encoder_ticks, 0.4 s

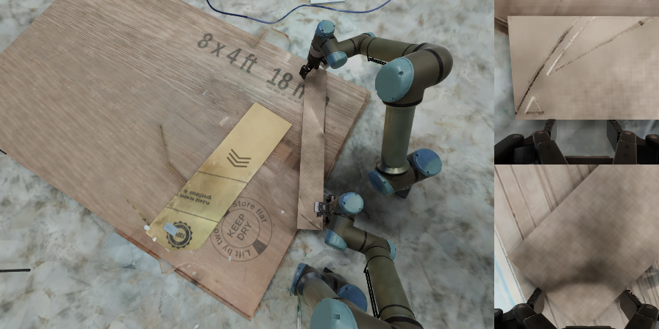R joints 57 -53 92 -129 -90 -16, 625 -555 4, 0 0 -100, 28 96 0, 88. L joints 11 -96 147 -140 -90 74, 188 41 13, 0 1 -100, 47 -88 0, 61. Camera 413 340 1212, 16 -23 -96, -82 -57 0
2696,1445,3090,579,1020,1866,88,2178,952,3721,450,1019,2889,61

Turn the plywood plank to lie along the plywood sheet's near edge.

2681,1421,3135,557,1020,1893,87,2229,933,3735,453,1018,2978,62
